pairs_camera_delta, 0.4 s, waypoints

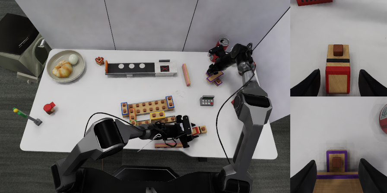R 358 -144 946, -16 17 97, 83 -51 23, 49. L 226 160 831, 85 9 52, 16 90 -41, 45. Camera 859, -1 -42 -91

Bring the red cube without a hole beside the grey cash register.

R: position x=+0 y=+0 z=+0 rotation rx=+0.1 ry=+0.0 rz=+0.0 grip=+1 | L: position x=-21 y=-103 z=-38 rotation rx=+6.6 ry=-5.4 rz=-8.4 grip=+1
